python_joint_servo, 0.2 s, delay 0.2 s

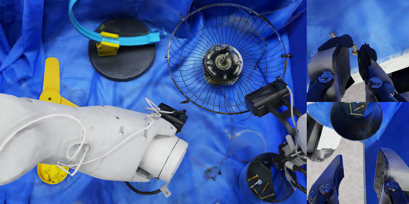R joints -101 84 91 -129 65 -6 32, 291 -249 254, 0 0 -100, 43 -90 1, 35. L joints -18 -96 48 -93 -62 32 -24, 300 0 60, -1 0 -100, -50 -87 1, 5. Camera 186 4 1022, 27 -1 -96, -3 -100 0
right.servo_j([-1.771, 1.470, 1.596, -2.248, 1.127, -0.104, 0.555])
right.gripper.move(0.035)
left.servo_j([-0.322, -1.669, 0.833, -1.618, -1.089, 0.563, -0.419])
left.gripper.move(0.005)

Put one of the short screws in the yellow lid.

left.servo_j([-0.331, -1.644, 0.860, -1.636, -1.036, 0.541, -0.425])
left.gripper.move(0.000)
